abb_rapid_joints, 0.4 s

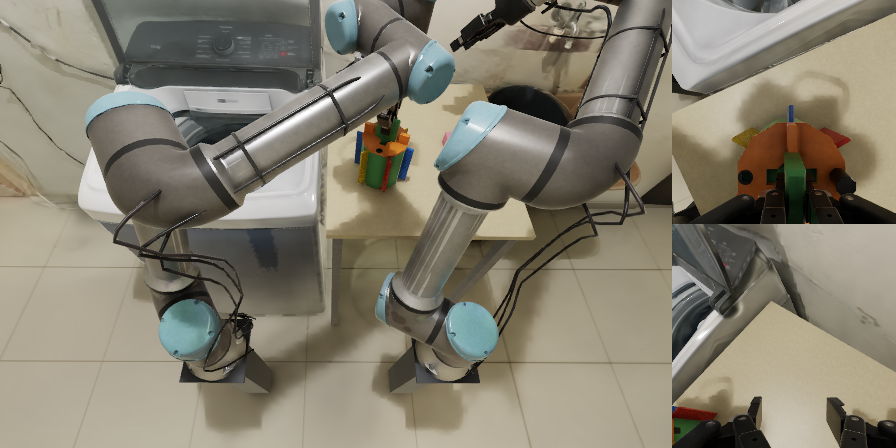R joints 62 -72 56 -68 -55 112, 651 -322 1118, 20 55 -81, 65 -70 -31, 61. L joints 32 -75 65 -79 -90 57, 428 -128 1050, 0 0 -100, 91 -41 0, 16. Camera -184 3 1611, 52 -1 -85, 0 -100 2
T_ROB_R: MoveAbsJ [62.0,-72.2,56.2,-68.2,-54.9,112.2], vmax, fine, tool0;
T_ROB_R: g_MoveTo 60.6;
T_ROB_L: MoveAbsJ [32.4,-75.4,64.6,-79.1,-90.1,56.7], vmax, fine, tool0;
T_ROB_L: g_MoveTo 16.5;

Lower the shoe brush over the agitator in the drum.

T_ROB_R: g_MoveTo 60.3;
T_ROB_L: MoveAbsJ [33.8,-74.1,54.2,-70.0,-90.1,56.8], vmax, fine, tool0;
T_ROB_L: g_MoveTo 0.0;
